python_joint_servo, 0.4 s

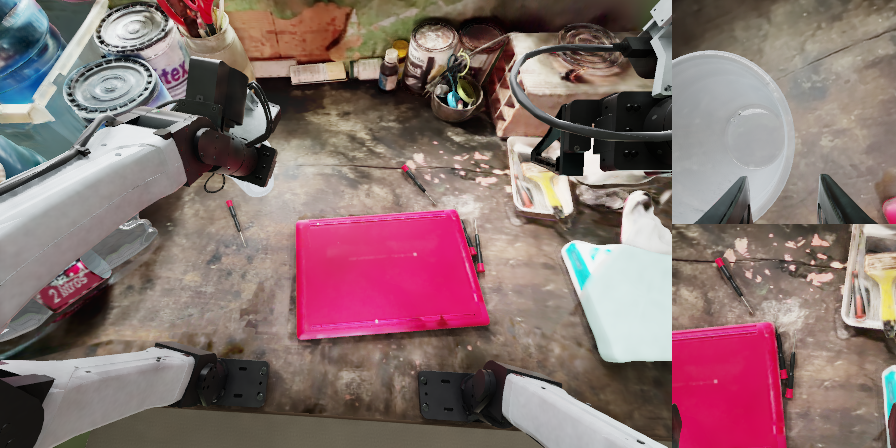R joints -12 77 97 -83 -7 -12, 277 -266 306, 46 3 -89, 4 -100 -1, 98. L joints -11 86 61 -34 -5 9, 374 177 141, 54 -1 -84, -27 -95 -16, 33. Camera 53 3 565, 42 4 -91, 5 -100 -2
right.servo_j([-0.204, 1.343, 1.692, -1.452, -0.120, -0.209])
right.gripper.move(0.098)
left.servo_j([-0.186, 1.494, 1.072, -0.585, -0.092, 0.161])
left.gripper.move(0.033)

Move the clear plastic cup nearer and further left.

left.servo_j([-0.208, 1.386, 1.147, -0.734, -0.104, 0.142])
left.gripper.move(0.034)
